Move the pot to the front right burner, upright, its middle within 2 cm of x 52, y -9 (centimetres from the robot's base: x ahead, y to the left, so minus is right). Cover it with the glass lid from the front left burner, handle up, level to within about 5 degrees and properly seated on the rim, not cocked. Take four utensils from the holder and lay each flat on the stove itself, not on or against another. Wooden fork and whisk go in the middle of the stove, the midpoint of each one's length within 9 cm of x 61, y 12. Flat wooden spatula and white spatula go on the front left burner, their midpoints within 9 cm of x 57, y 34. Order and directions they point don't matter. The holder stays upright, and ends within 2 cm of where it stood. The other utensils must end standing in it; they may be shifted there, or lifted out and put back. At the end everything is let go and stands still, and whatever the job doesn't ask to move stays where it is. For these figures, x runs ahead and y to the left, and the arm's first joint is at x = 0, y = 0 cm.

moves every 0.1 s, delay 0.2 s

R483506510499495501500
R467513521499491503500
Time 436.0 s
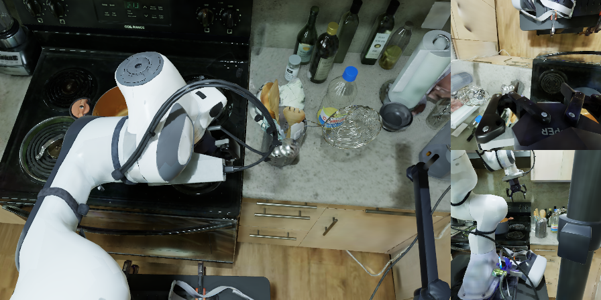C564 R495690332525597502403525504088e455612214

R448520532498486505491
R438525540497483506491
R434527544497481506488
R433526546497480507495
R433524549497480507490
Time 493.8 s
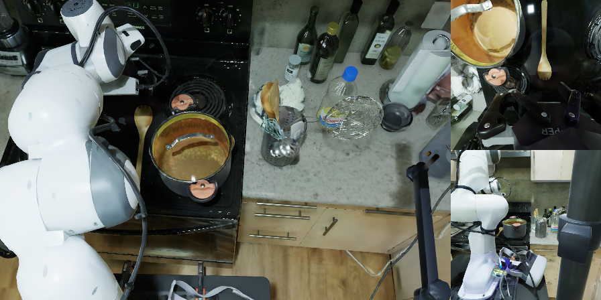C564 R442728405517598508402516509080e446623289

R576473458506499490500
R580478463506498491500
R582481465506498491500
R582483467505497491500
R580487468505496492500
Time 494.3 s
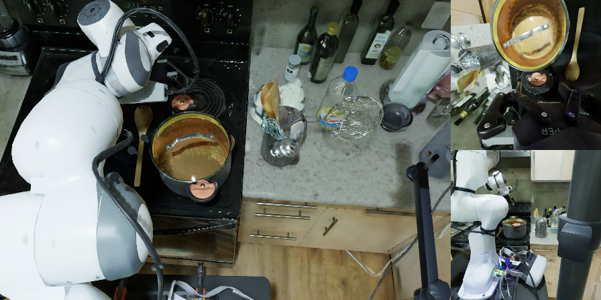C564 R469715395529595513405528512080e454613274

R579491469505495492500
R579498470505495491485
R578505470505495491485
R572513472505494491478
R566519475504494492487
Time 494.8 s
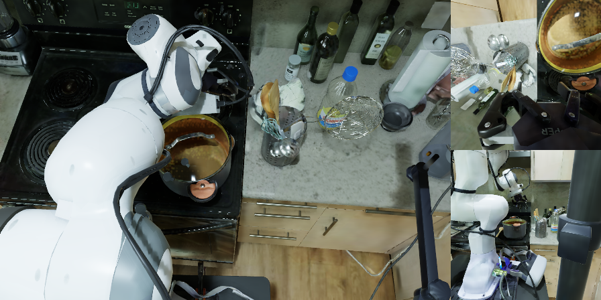C564 R502710388540590519408537516073e461610266

R547528483502494495491
R531537491501495497500
R517540499500495498500
R510541504499495498500
R506534504499496498500
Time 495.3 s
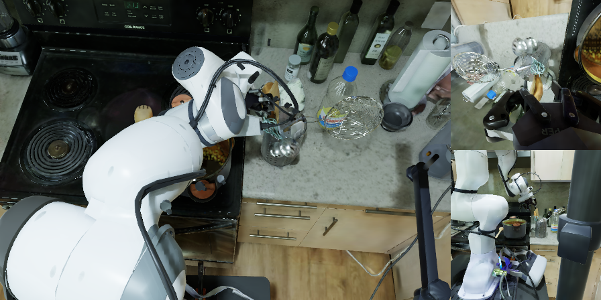C564 R525717383545586524411542517056e465611267

R505526503500497498500
R504514503500497498500
R503506502501498498500
R502501501
hold
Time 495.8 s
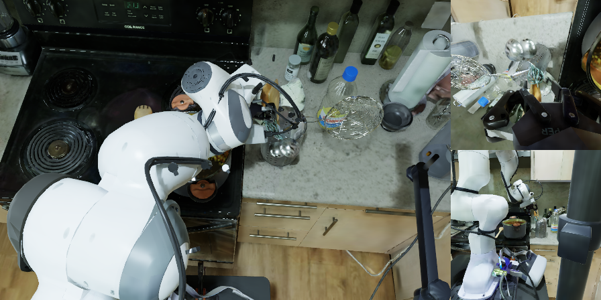C564 R527728384545586524411542514056e465614275

hold
hold
R500501498
R499502497
R498503497
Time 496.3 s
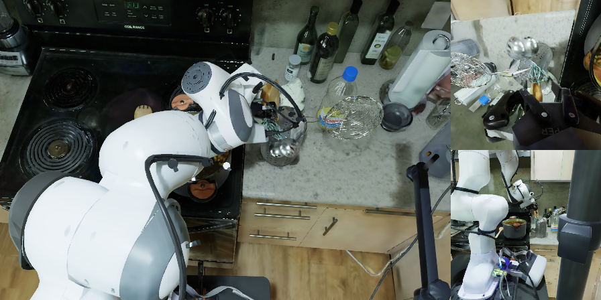C564 R528727385546585525411544514056e465614275

R497502497
R497502497
R497502497
R497502497
R502509500
R506517502
R512525505
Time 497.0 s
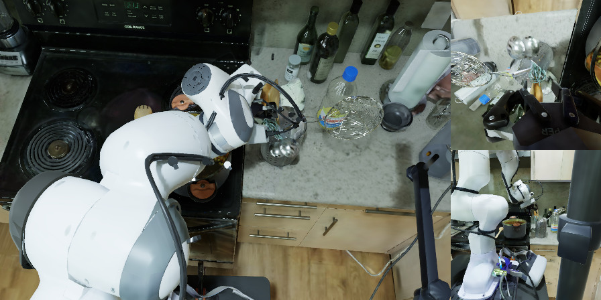C564 R529728385546585526411544514056e465614276

R516531507
R516528509
R515522511
R511515512
R508509511
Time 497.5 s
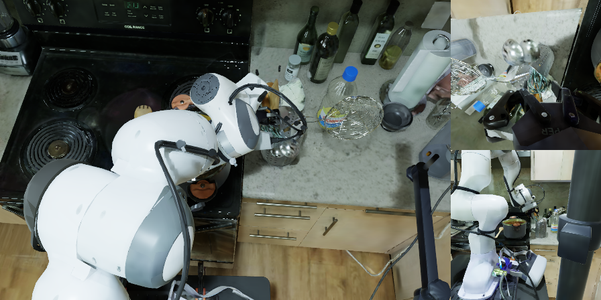C564 R532737385545585526411544513056e466617281

R505504509500501500460
R504501507500501500460
R502500506501501501460
R502499505501501501460
R502499505501501501465
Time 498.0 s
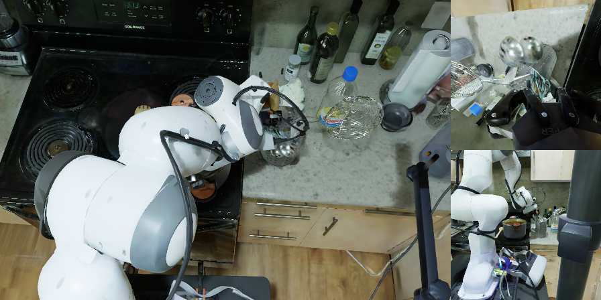C564 R534740387546585526411544512039e467620285

R501500504500501501474
R501500503500501501477
R501500503500501501477
R501500504500501501477
R501500504
R501500503
R501500504
R501500504
R497491503
R493481503
R487466503
R481452501
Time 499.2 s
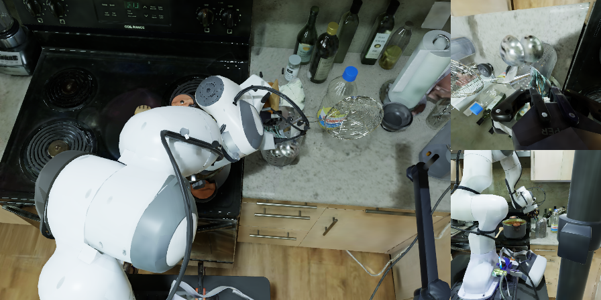C564 R534740387546585526411544513024e467619285

R476440498
R472432496
R474430493498500503490
R477430491497500505490
R484431489497499508490
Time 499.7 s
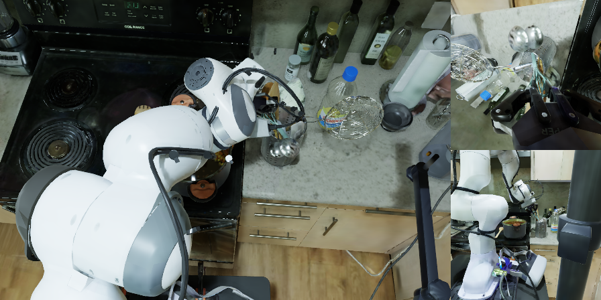C564 R530724390547584528412545515024e466615277

R489432489496499510490
R494433489496498512490
R496433490497498513490
R496433492497497514490
R497434493497497514490
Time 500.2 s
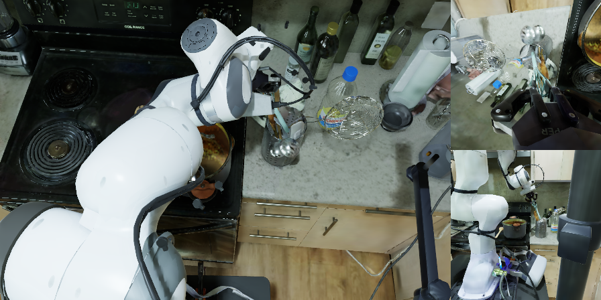C564 R528699388541587527409538516024e465610263

R495453495497497511490
R493472497497496508490
R490490498497496505490
R489499499497496504490
R489500499497497504490
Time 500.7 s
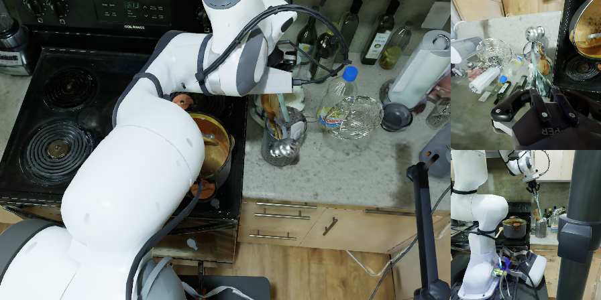C564 R530680386532591526406529516024e465609258

R489500500498497504490
R489500500498497504490
R489500500498497504490
R489500500498497504490
R489500500498497504490
R491499500498497503490
R493498501499498502490
R497497501
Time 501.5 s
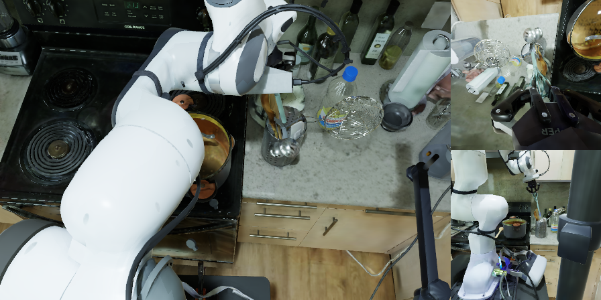C564 R528681385530592525405527515024e465609258

R498498500
R499498500
R499498500
R499498500
R499498500
R499498500
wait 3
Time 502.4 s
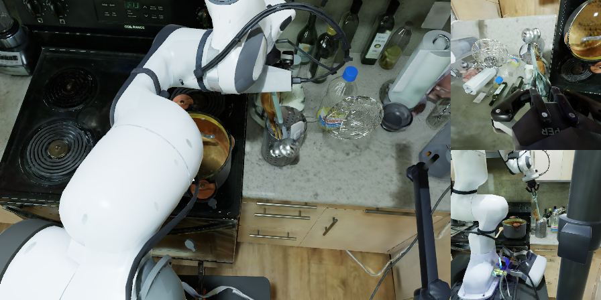C564 R527681386528593525404526513024e465609258

hold
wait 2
R482496488494500506490
R464491476488500511490
R445486467484500516490
R433481462483500517490
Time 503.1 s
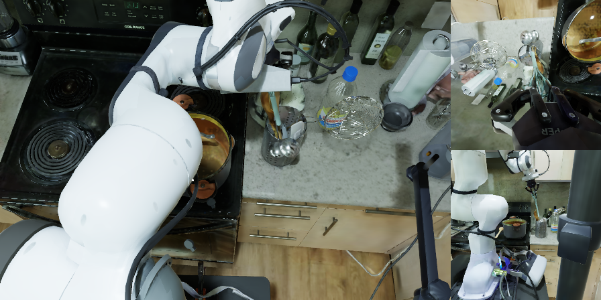C564 R525681384525594522404523513024e465609258

R427484464484500516490
R426490466485500514490
R425501474488500510490
R425509480490500507490
R423518487493500504490
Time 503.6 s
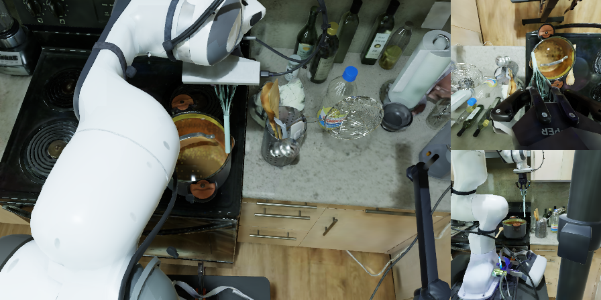C564 R499676371504600500400504507024e463608255

R421525490496500502490
R420529490497500500490
R421531490498500499490
R425534496498500499490
R429538501498501499490
